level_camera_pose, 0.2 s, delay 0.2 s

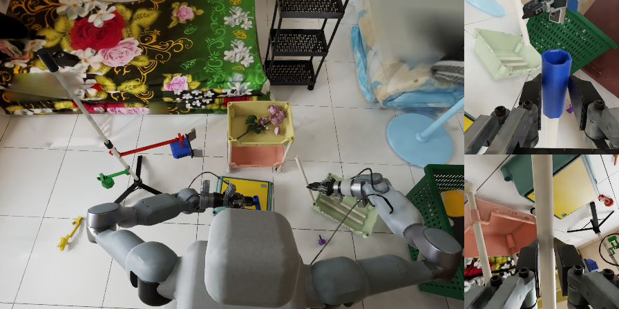R 382 1243 475, -71 64 28, -57 -29 -77, 14. L 132 1216 391, 99 14 2, 10 -59 -80, 23. Camera 1535, 2 89 45, 100 -2 0
R596811369429564528443471423014 L533804348599514502510441420023

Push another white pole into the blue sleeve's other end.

R583804368420553528448462423000 L533804348599514502510441420000
